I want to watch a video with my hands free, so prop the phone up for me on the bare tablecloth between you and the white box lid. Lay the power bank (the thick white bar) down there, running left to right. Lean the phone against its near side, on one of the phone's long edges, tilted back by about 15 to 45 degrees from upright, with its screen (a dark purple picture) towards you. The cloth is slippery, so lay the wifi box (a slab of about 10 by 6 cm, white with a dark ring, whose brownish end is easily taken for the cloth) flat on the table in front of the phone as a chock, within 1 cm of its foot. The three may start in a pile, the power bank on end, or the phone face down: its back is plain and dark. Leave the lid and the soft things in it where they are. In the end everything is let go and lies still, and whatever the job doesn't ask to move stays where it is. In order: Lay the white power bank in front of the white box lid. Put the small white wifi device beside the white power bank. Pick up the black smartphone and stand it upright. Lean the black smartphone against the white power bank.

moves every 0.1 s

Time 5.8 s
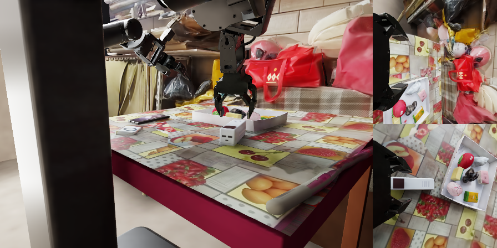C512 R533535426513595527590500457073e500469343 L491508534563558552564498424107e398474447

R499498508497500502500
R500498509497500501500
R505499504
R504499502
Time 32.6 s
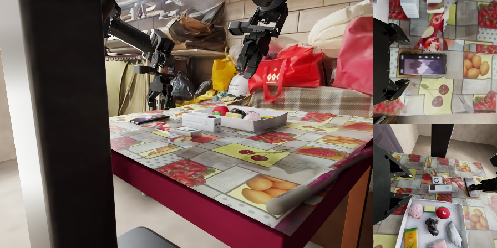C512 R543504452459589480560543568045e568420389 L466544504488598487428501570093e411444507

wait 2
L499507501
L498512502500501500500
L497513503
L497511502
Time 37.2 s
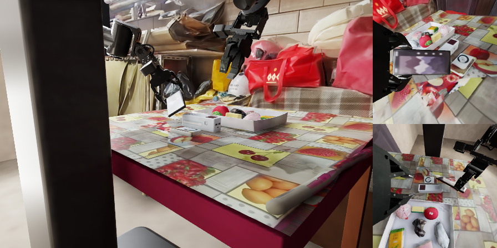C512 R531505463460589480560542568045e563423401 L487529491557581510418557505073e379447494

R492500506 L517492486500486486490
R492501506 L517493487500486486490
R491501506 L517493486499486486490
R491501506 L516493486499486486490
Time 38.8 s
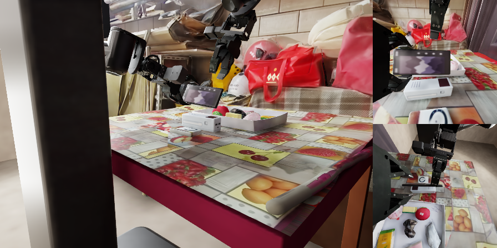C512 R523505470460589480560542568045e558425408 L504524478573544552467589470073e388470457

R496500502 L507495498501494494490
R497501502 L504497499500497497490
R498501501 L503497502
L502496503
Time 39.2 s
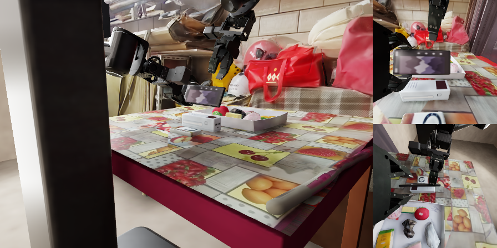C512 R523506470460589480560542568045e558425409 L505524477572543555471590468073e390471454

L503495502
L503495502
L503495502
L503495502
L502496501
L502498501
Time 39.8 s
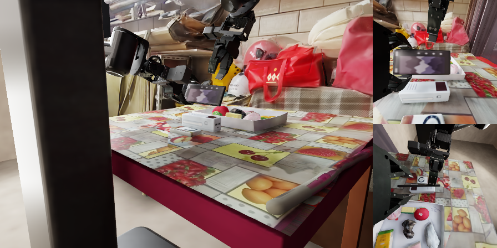C512 R522506470459589480560542568045e558426409 L505523478572542555472591469073e390471453

L501499500
hold
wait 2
R497508498
R494514497
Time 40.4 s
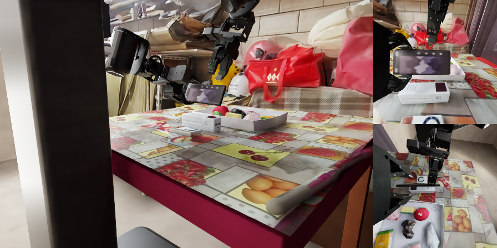C512 R522507470459589480560542568045e557426409 L506523478572541555472591469073e390472453

R492515495
R496509497
R497508498
R497508498
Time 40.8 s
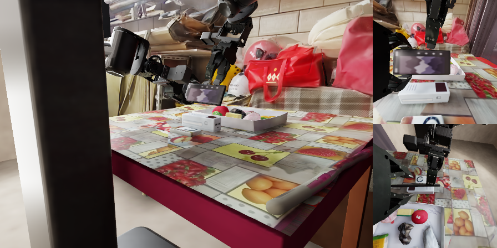C512 R520511469459589480560542568045e556429408 L506523478572541555472591469073e390472453

R496509497
R497508498
R498508498
R498508497
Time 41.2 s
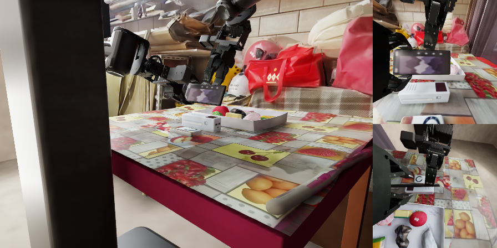C512 R518514468459589480560542568045e555431408 L506523478572541555472591469073e390472453

R498507497
R498504498499499499460
R500502499499499499460
R501501499500500500467
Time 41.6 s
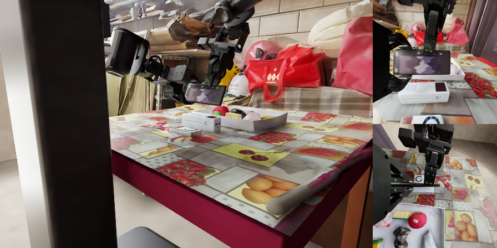C512 R518516468460589480560542568013e555431409 L506523478572541555472591469073e390472453

R501500500500500500487
R501500500500500500487
R501500500500500500487
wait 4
L499500501500500500524
L499500501500500500524
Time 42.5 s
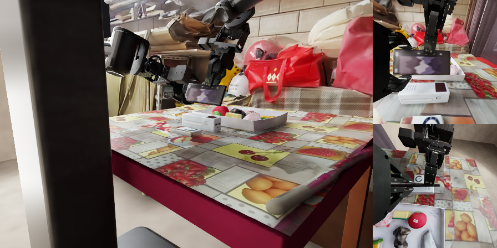C512 R518516468460589480560543568014e555431409 L506522478572541556473591469082e390472453

L499501500500500500521
L499503499500500501507
L499503499
L499502499
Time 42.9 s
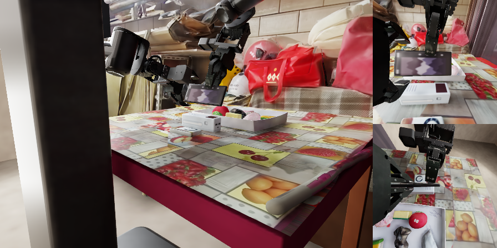C512 R518516468460589480560543568014e555431408 L506522478572541556472591469096e390471453

hold
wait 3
L488496497
L475491495
R493504490504500496490 L469491497496500501500
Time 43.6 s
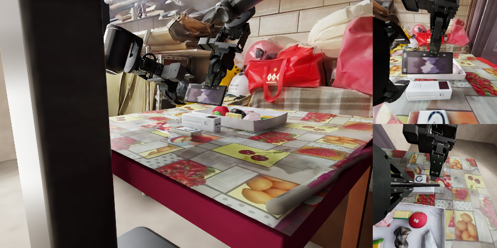C512 R518516468461590481561540569014e555432407 L500520477572542555472591468096e385469454

R486509481509500492490 L471491500494499502500
R480513473510500492490 L475492510491498503500
R479513472510500492490 L477495515487498504500
R480512473510499492490 L479494523486498504500
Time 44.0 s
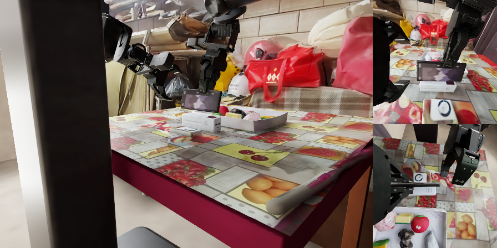C512 R512520459475597496565521573014e557439397 L489519480568554549467582454096e375464460

R480512474510499493490 L480494524485498505500
R487508484505500496490 L480494526484497505500
R493504493 L481493526484497505500
L489493518492498502500
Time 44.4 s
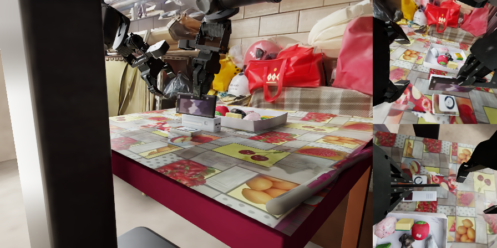C512 R508523453479598501566513574014e555444391 L481518489562570537463567435096e369457468

L491493517494498502500
L488498513489499504500
Re504494502 L488495519491498503500
Re504493503 L493495513496499501500
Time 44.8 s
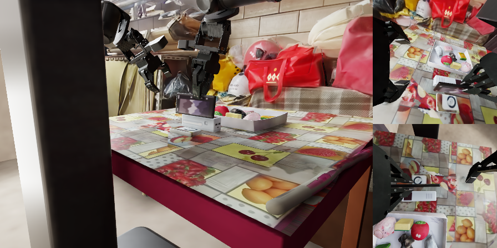C512 R508523453479598502566513574014e555443391 L477517494558576529462557427096e366454472

L494497508496499501500
L494498507495499502500
L494497509496499501500
L495497508496499501500
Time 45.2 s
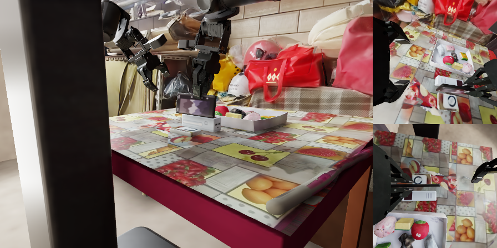C512 R508523454479598502566513574014e556443392 L475517497555580524462550422096e365452474

L495498507496500501500
L496498507497500501500
Re504493503 L495498508497499502500
Re505492503 L496499505497499501500
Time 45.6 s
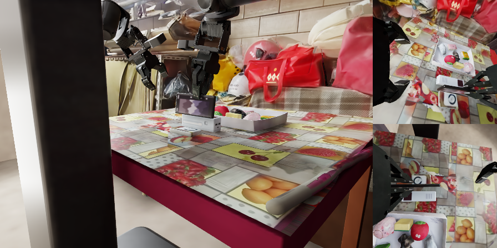C512 R508523453479598502566513574014e556442392 L473516499554582520462545419096e364450475

R502499500 L498498505
L499499502
hold
hold
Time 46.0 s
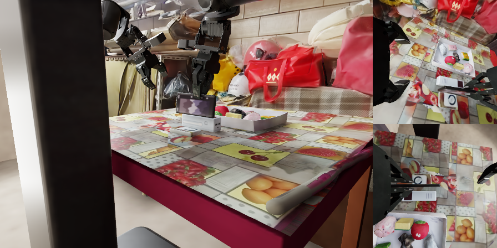C512 R508523453479598502566513574014e557441393 L473516499554582520462545419096e364450475

hold
hold
hold
hold
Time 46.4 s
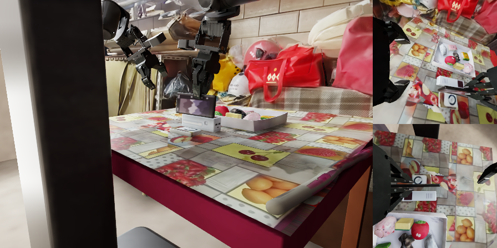C512 R508523453480598502566512574014e557441393 L473516499554582520462545419096e364450475

hold
R501503500
R501506500
R501506500
R500506500
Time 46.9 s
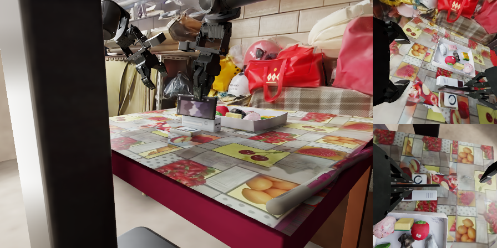C512 R509525454480598502566512574014e557441393 L473516499554582520462545419096e364450475

R499508499
R498507499
R498507498e502496503
R499507500e502495503
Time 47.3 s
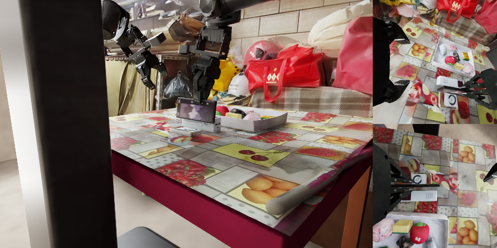C512 R508528453479598502566513574014e557441393 L473516499554582520462545419096e364450475

R501505500
R500506501
R499507500
R499506500
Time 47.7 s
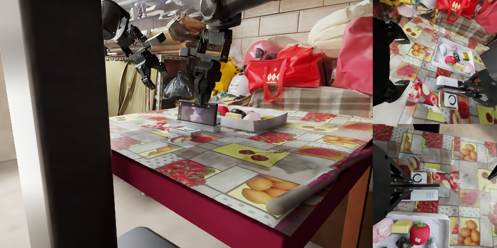C512 R509530454480598502566512574014e557440394 L473516499554582520462545419096e364450475

R498507499
R498508499
R498507498
R497507498
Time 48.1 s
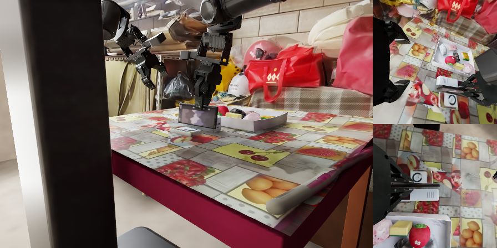C512 R510532454480598502566512574014e556441394 L473516499554582520462545419096e364450475

R496507498e500499502
R496507498e500498502
R499506499
R499506500
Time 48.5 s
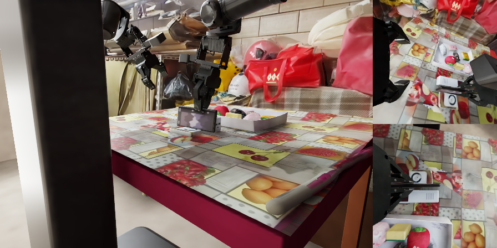C512 R509535453480598502566512574014e556441394 L473516499554582520462545419096e364450475

R498504499
R497503499
R497503499
R498504499
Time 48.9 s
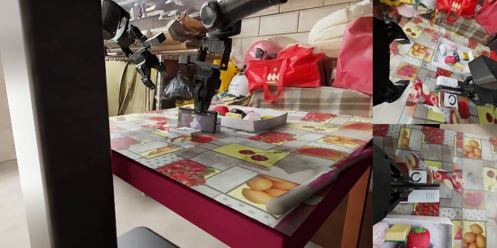C512 R509536453480598502566512574014e556441394 L473516499554582520462545419096e364450475

R498504499
R498504499
R500500500
R500500500
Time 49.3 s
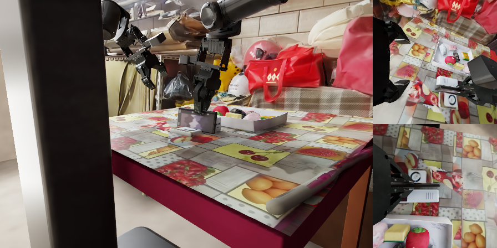C512 R509536453479598502566512574014e556441394 L473516499554582520462545419096e364450475

hold
hold
R500501500497500503490
R501501501494500505490
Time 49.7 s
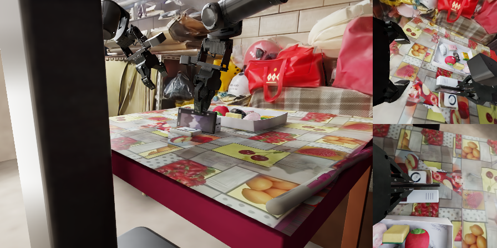C512 R509536454476597499566516574014e556441395 L473516499554582520462545419096e364450475

R503501502494500506490
R502501502493500506490
R502501502493500506490
R502501503493500506490
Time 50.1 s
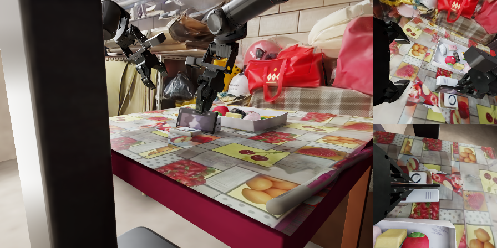C512 R510536454468594490563530571014e556439399 L473516499554582520462545419096e364450475

R502501501496500503514
R500501501499500500507
hold
hold
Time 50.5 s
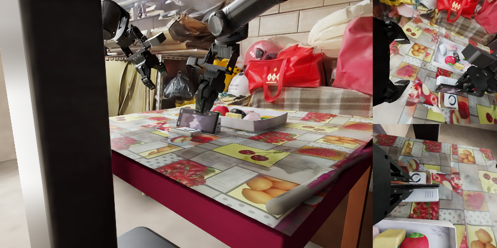C512 R510536455466593488563532571020e555438401 L473516499554582520462545419096e364450475

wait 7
R500499499
R501497500
R505488502500500501509
R509479503500500500509
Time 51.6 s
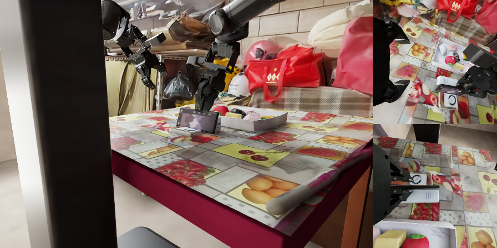C512 R510534454466593487563533571025e556437400 L473516499554582520462545419096e364450475

R515474502501500499506
R516472499
R523469491
R526466485
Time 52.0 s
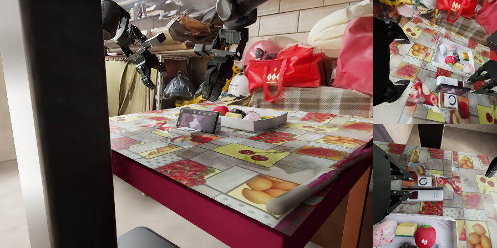C512 R517523451466593487562533571028e562430395 L473516499554582520462545419096e364450475

R531464480
R532463478
R521478487
R508492497e503497491
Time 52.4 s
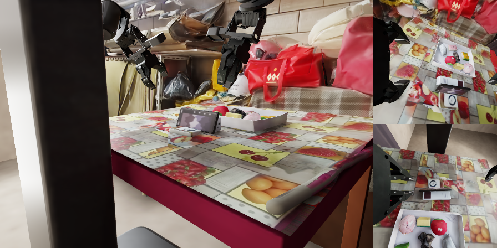C512 R527512444466593487563532571028e568421386 L473516499554582520462545419096e364450475

Re500503497
hold
hold
hold
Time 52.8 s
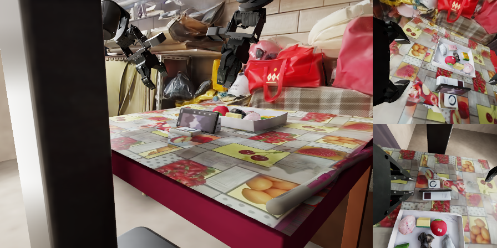C512 R526512444466593487563532571028e568422385 L473516499554582520462545419096e364450475

hold
hold
hold
hold
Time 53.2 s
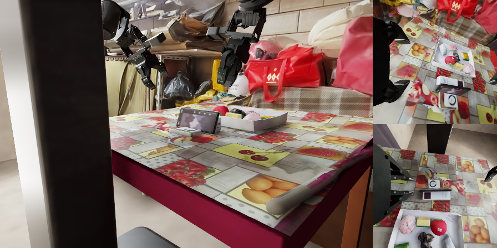C512 R526512444466593488563532571028e568422385 L473516499554582520462545419096e364450475

hold
hold
hold
hold
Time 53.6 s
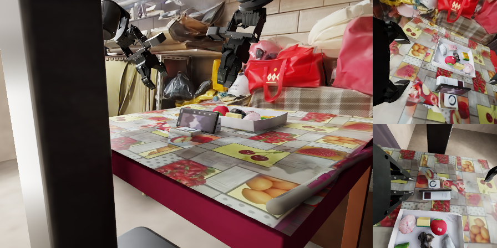C512 R526512444466593488563532571028e568422385 L473516499554582520462545419096e364450475

hold
hold
hold
hold
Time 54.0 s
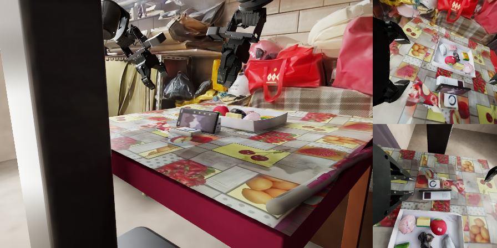C512 R526512444466593488563532571028e568422385 L473516499554582520462545419096e364450475

done
